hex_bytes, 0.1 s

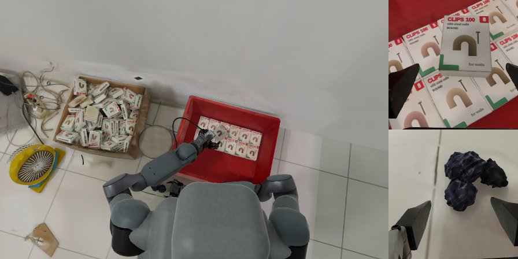R -153 1419 108, -71 69 15, 21 0 98, 69. L 115 1379 405, 51 70 50, 70 1 -71, 92. Camera 1466, 0 95 31, 100 0 0

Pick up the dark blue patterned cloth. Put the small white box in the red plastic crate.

86980672F80080080050188C7FE714800800800180
